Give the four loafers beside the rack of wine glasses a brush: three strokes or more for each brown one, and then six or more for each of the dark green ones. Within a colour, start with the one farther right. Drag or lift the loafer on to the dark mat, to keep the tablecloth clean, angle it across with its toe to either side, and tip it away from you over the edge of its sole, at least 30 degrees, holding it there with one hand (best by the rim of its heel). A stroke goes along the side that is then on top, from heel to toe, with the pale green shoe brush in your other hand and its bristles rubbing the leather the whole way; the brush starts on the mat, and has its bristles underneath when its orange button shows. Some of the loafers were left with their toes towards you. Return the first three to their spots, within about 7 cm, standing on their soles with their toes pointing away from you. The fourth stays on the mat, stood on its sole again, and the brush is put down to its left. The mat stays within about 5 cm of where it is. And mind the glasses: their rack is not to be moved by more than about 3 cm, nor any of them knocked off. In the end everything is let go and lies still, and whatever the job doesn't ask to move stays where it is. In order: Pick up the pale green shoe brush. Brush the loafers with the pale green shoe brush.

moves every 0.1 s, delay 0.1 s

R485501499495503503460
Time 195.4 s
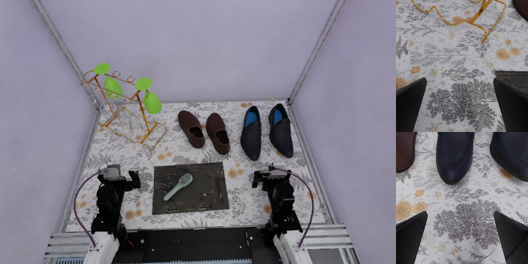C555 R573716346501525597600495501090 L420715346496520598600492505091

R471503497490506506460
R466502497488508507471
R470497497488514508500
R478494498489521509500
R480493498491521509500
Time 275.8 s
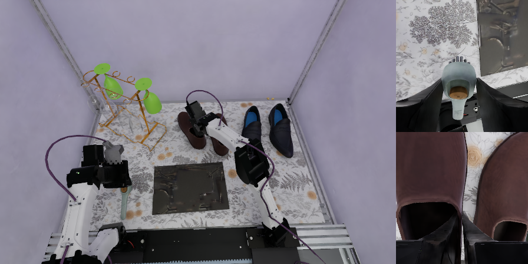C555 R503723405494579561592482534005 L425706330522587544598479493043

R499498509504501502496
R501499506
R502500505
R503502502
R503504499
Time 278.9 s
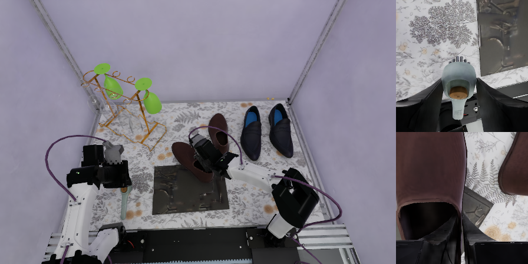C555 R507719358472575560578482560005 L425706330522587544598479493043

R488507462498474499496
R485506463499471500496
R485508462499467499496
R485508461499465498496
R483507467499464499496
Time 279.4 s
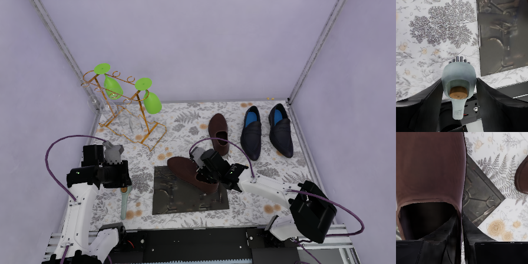C555 R508718344456574550558481579005 L425706330522587544598479493043

R482507470498464499496
R482509472498463499496
R482509474498463498496
R487511478497471498496
R491511483496479498496
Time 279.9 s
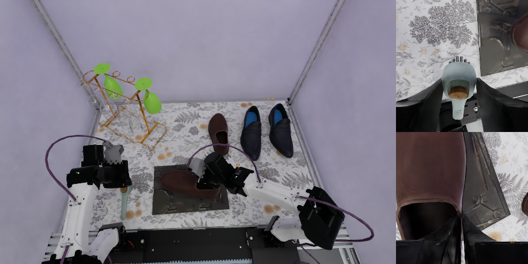C555 R504717338442573536531479593005 L425706330522587544598479493043

R494512486495486498496
R495512488495489498496
R496517489495491498496
R496522489494492498496
R497529490494494498496
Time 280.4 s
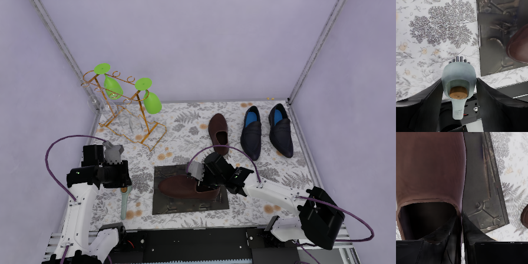C555 R503718336439573530520478595005 L425706330522587544598479493043

R496533492495495499496
R494534495496495500496
R493533496496496500496
R491529497497496501496
R491527498497496501496
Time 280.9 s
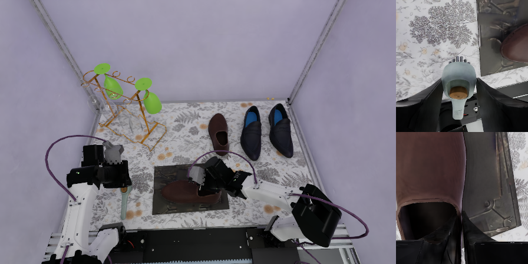C555 R504726334440575528519480596005 L425706330522587544598479493043

R492523501491496503496
R494520504483496505496
R495517505477495507496
R493512506474495508496
R491509501475493508496 L515498499499499503490
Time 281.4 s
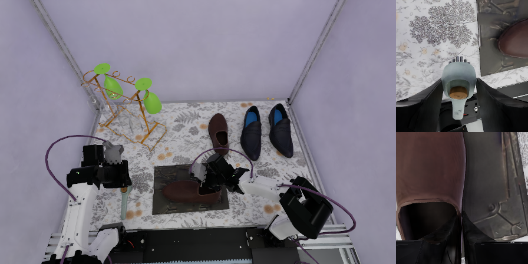C555 R505731339437575520522493597005 L425706330522587544598479493043

R493510494474492507496 L530497499498499505490
R494511487475491506496 L540495498498498507490
R495510486474492506496 L542492500499495507490
R495510486474492507496 L537490504500490508490
R496510487474493507496 L535489506501488509490
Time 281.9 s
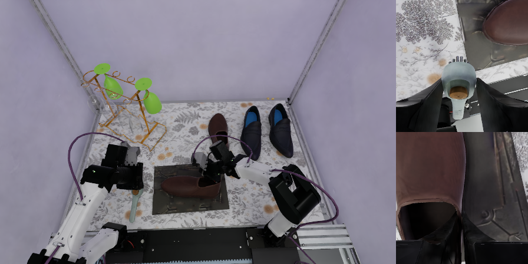C555 R504731343433574506522511597005 L439706328520590538598484486043

R497510486473493507496 L536490505501488509490
R497510485473493507496 L536490503501488509490
R497510485474493507496 L532491502501488509490
R497510483478493506496 L520492501501489507490
R497510482479494506496 L514493501501490507490
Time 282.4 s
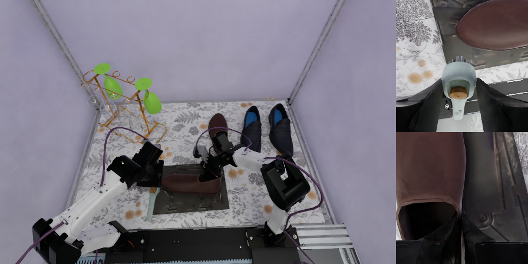C555 R504732346429570492519530593005 L457704329510592537599493490042

R497509481480494505496 L510493500501491506490
R498509481480495505496 L511493500501493506490
R497509480480495505496 L511494498501495506490
R497509480481495505496 L507495498501495506490
R497509480481495505496 L505494499501496505490
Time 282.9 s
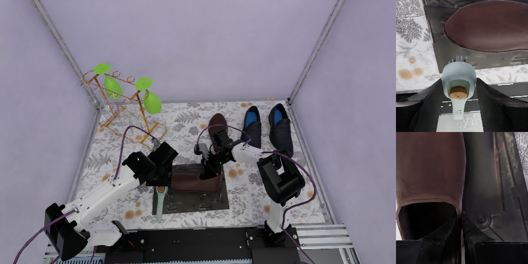C555 R504732347427567485517538591005 L464704329503593536600498496042

R498509480482496504496 L504494500501496505490
R498509480482496504496 L503494500501497505490
R498509480482496504496 L504494500502497505490
R498509480482496504496 L502495499502498505490
R497509479483496504496 L499495499502498504490
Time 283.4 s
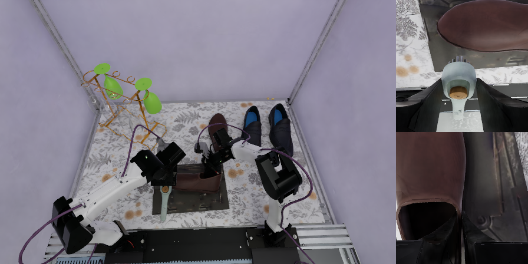C555 R505733348426565482516543589005 L468703329500593536600500498042

R497508479484496503496 L497495500502498504490
R498508479485496503496 L495495501502498504490
R498508479485497503496 L495495501502498503490
R499508479486497503496 L496495501502498503490
R499507479488497502496 L496495501502499503490
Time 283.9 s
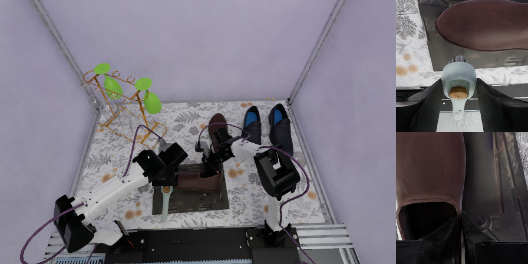C555 R505733348425563479515547587005 L468703329499593536600501499042

R498506480489497501496 L496496500501499503490
R498505480491497500496 L497498500
R498505481491498500496 L497500500
R499505481492498500496
R499505481492498500496
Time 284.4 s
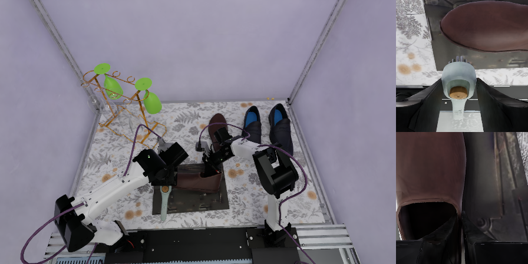C555 R504733348424561477514549586005 L467702329496593537600504500042

R499505482492498499496
R500505483493498499496
R501505484494499498496
R502505486495499497496
R503505488496499497496
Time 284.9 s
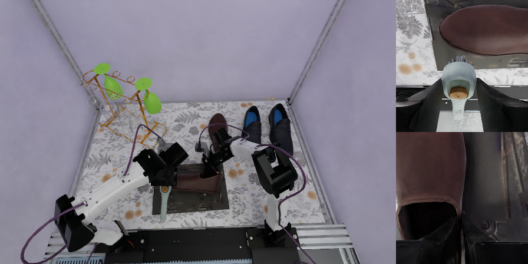C555 R504733346423559475511552585005 L467702329496593537600504500042

R503505490496499497496
R504505492497500497496
R505505493497500496496
R505505494497500496496
R505504495498501496496
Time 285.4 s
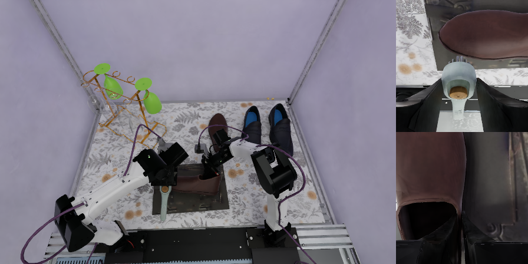C555 R503733344423558472510553584005 L467702329496593537600504500042

R505504496498501496496
R505504498499501497496
R505503499499501497496
R505503500500501497496
R504503500500501497496
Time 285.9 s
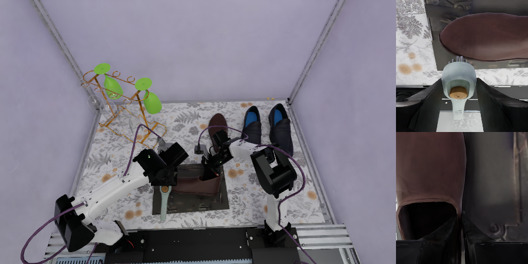C555 R503734343424558471510555583005 L467702329496593537600504500042

R504503500500501497496
R504503501500501497496
R504503501500501497496
R504503501500501497496
R504502501
R504502501
R504503501
R504502501
R504502501
R504502501 L515504498503500498490
R503502501 L530508496506501497490
R503502501 L540512495509501496490
R503502501 L544512496510498497490
R503502501 L542511500511495497490
R503502501 L540508502511493498490
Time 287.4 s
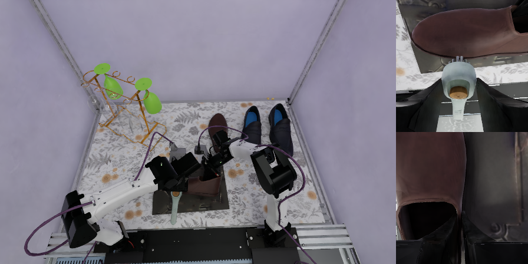C555 R503734343424558471510555583005 L481706325501591542600501494042

R503502501 L542505504512493497490
R503502501 L543502506512493497490
R503502501 L541502506512493497490
R503502501 L541502505512493498490
R503502501 L540503504513492498490
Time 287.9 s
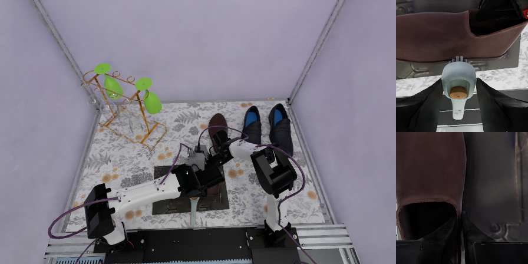C555 R503734343424558471510555583005 L499709324502586551600500496042

R503502501 L539502503513493499490
R503502501 L538504505513493499490
R503502502 L537504507514493500490
R503502502 L533505508513493501490
R503502502 L518515518511494502490
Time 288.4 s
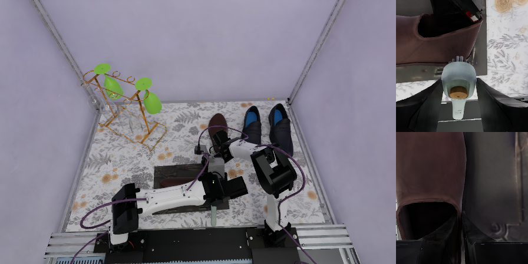C555 R503734343424558471510555583005 L517711323504580559600496499042

R503502502 L503524526508495503490
R503502502 L492530533506495503490
R503502502 L475521530506493506490
R503502502 L461511523505491509490
R503502502 L450501512505491512490
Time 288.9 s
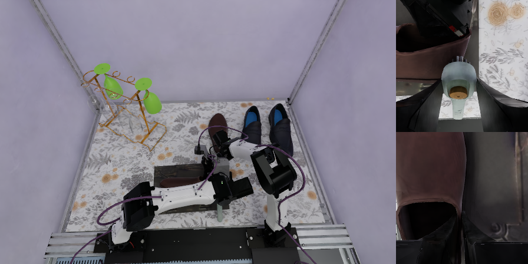C555 R503734343424558471510555583005 L521718329502578563600495503042

R503502502 L450499511504491513490
R503502502 L437498511501490516490
R503502502 L424499513497490520490
R503502502 L426499512498491520490
R503502502 L416501513495490522490
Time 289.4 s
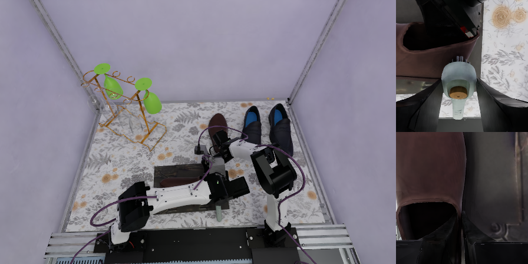C555 R503734343424558471510555583005 L515716329501579562599492509042

R503502502 L427504511496492522490
R503502502 L435506508497494522490
R503502502 L428506506494496521490
R503502502 L417506504490498520490
R503502501 L419506504490498520490
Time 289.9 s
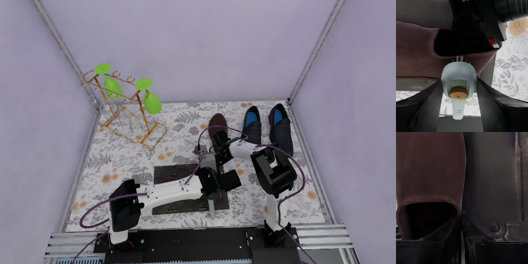C555 R503734343424558471510555583005 L508715330498581558599493513043

R503502502 L428508504492498522490
R503502501 L435509500491500519490
R503502502 L444511496492501517490
R503502502 L432511498489504515490
R503502502 L425511501488506512490
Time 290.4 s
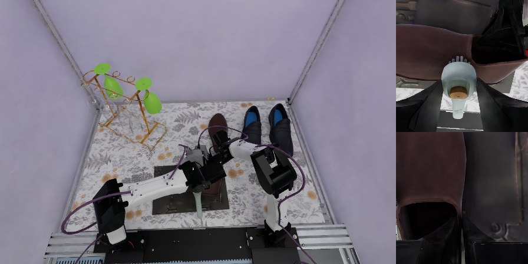C555 R503734343424558471510555583005 L495714332495585552599498514043

R503502502 L419511502487509510490
R503502502 L427512501490508513490
R503502502 L438515500493507517490
R503502503 L440519500494509517490
R503502503 L434520502493511513490
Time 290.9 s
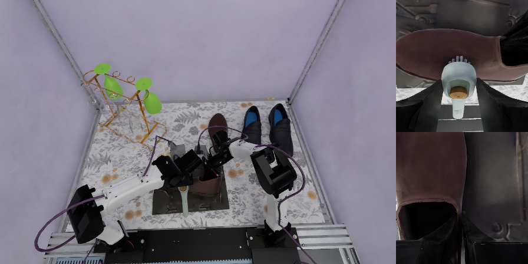C555 R503734342424558471511556582005 L482712334504590544599492507043

R503502503 L424519504493512509490
R503502503 L431519503494510512490
R503502503 L445519501497509515490
R503502504 L464498490497508515490
R503502504503500499496 L471477481497505514490
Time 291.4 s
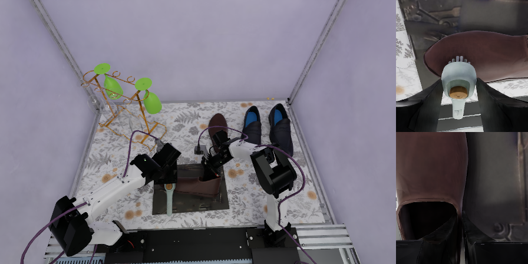C555 R503734342424558470511557582005 L468713335510591540599490498043

R503502504503500499496 L488475479500502512490
R503502504 L510478481504500507490
R502502504 L526489482506499504490
R502502504 L519498487504496504490
R502502504 L521502494504493504490
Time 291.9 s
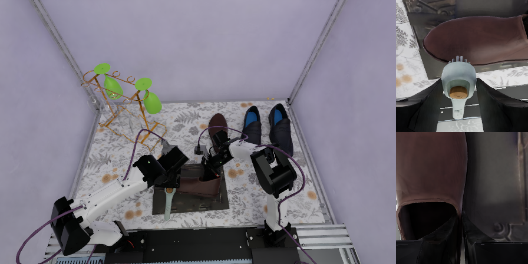C555 R503734342424558470511557582005 L475705328507591541600497491043

R502502504 L524502496506492503490
R502502504 L532501494508492502490
R502501504 L526500495507494501490
R502501504 L525501499508493501490
R502501504 L527503502508492501490
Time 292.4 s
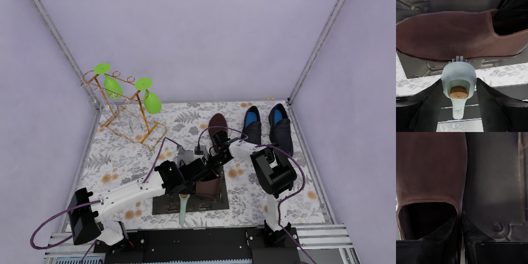C555 R503734342424558470511556582005 L486706325505589545600498493043

R502501504 L534504504510492501490
R502501504 L526504502508494501490
R502501504 L526504501509494501490
R502501504 L528501502510493500490
R502501504 L536500503512493500490
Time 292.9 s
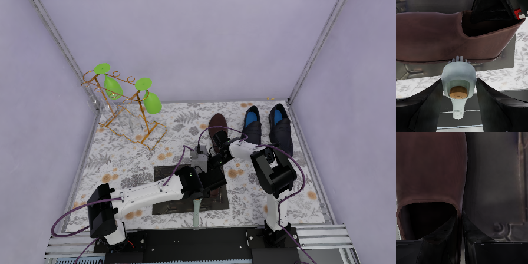C555 R503734342424558470511556582005 L501708324503585552600498497043

R502501504 L526503502510494501490
R502501504 L523506502510494502490
R502501504 L523505506511493502490
R502501504 L532504509513493501490
R502501504 L523504509511494502490
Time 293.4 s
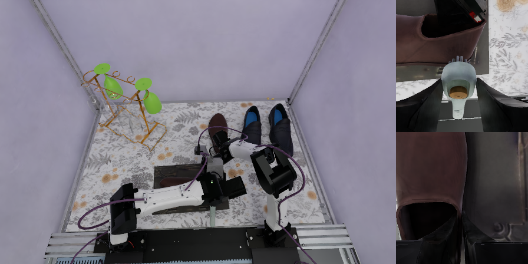C555 R503734342424558470511556582005 L515710323504581559600496499043

R502501504 L507515515509495503490
R502501504 L494522525506496503490
R502501504 L490528533506496503490
R502501504 L475522530505494506490
R502501504 L462511522505492510490
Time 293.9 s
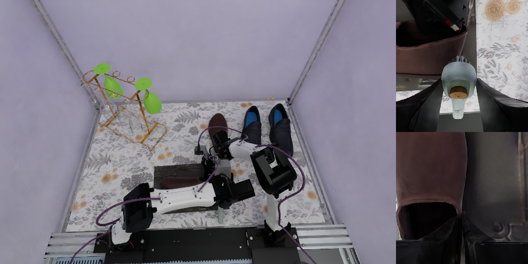C555 R504734342424558470511556582005 L521718328502578563600495503043

R502501504 L450501512505491513490
R502501504 L449500512504491513490
R502501504 L436499512501490516490
R502501504 L421498513497490520490
R502501504 L422499513497491521490
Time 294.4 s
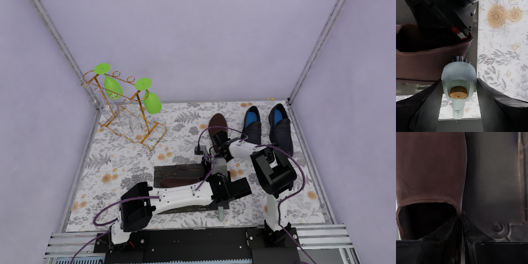C555 R504734342424558470511556582005 L520717328504578563599490507043

R502501504 L426501513498492523490
R502501504 L423505512496492525490
R502501504 L431508508497494524490
R502501504 L420507507493495523490
R502501504 L424507506494496523490
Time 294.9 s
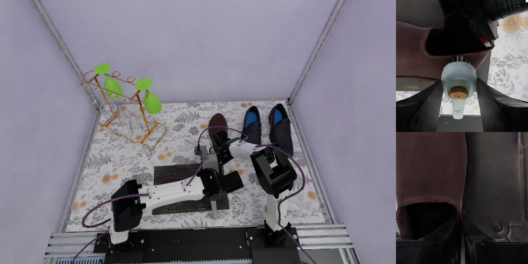C555 R504734342424558470511556582005 L511715330499581559599492513043

R502501504 L415507506491498522490
R502501504 L425509505492498522490
R502501503 L421509502489500521490
R502501503 L432510500491500520490
R502500503 L427511500489504517490
